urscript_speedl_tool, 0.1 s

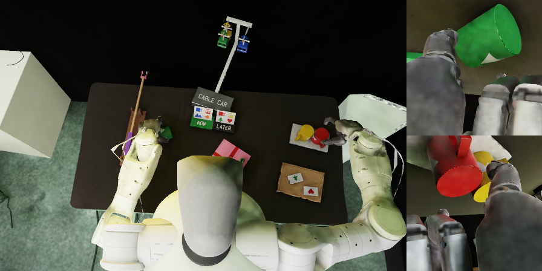R 511 1216 451, -34 93 11, -30 0 -95, 74, tips -41 -54 204, -39 -139 204, -16 -76 100, 4 -80 92, 22 -87 79. L -197 1246 470, 18 98 7, -39 1 92, 72, tips -44 65 199, -43 150 198, -12 79 98, 5 80 91, 25 86 80. Camera 1310, -1 94 34, 100 1 0

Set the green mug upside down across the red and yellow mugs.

speedl(in_tool([0.000, 0.000, 0.000, 0.00, 0.00, 0.00]), a=5) # right
rq_move(52) # right
set_thumb([0.000, 0.000, 0.000]) # right
set_index([0.000, 0.000, 0.000]) # right
set_middle([0.000, 0.000, 0.000]) # right
set_ring([0.000, 0.000, 0.000]) # right
set_little([0.000, 0.000, 0.000]) # right
speedl(in_tool([0.011, 0.010, 0.025, -0.02, 0.02, 0.00]), a=5) # left
rq_move(50) # left
set_thumb([-0.005, -0.011, 0.000]) # left
set_index([0.000, 0.000, 0.000]) # left
set_middle([0.000, 0.000, 0.000]) # left
set_ring([0.000, 0.000, 0.000]) # left
set_little([0.000, 0.000, 0.000]) # left
